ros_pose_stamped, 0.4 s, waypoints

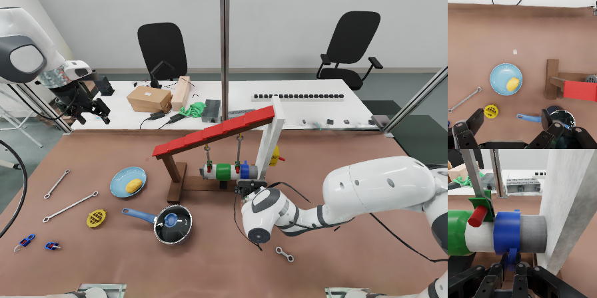R 482 -111 145, 82 -1 -57, -2 -100 0, 13. L 559 486 481, 3 -2 -100, 2 -100 2, 86. Camera 69 1 930, 63 0 -78, 0 -100 0
right_pose: {position: {x: 0.4823, y: -0.1106, z: 0.1447}, orientation: {x: 0.885, y: -0.009, z: 0.466, w: 0.003}}
right_gripper: {position: 0.0125}
left_pose: {position: {x: 0.5588, y: 0.4860, z: 0.4811}, orientation: {x: 1.000, y: 0.008, z: 0.015, w: 0.010}}
left_gripper: {position: 0.0858}

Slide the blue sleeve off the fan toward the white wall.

right_pose: {position: {x: 0.4793, y: -0.1497, z: 0.1458}, orientation: {x: 0.886, y: -0.011, z: 0.463, w: 0.007}}
right_gripper: {position: 0.0002}
